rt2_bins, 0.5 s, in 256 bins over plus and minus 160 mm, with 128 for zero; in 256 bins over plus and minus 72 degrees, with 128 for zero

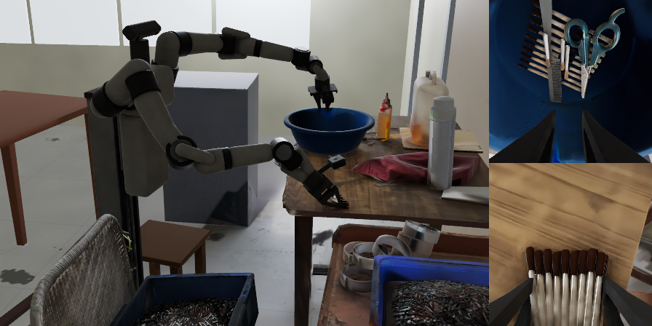R 628 -13 16, 58 39 -72, 57 -82 1, 55. L 473 528 153, 3 20 -98, -91 -39 -11, 23. Camera 891 -1605 719, -31 89 -34, 94 33 0

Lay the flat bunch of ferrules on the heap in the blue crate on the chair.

0 128 128 129 128 128 128 215 128 128 128 128 128 128 188
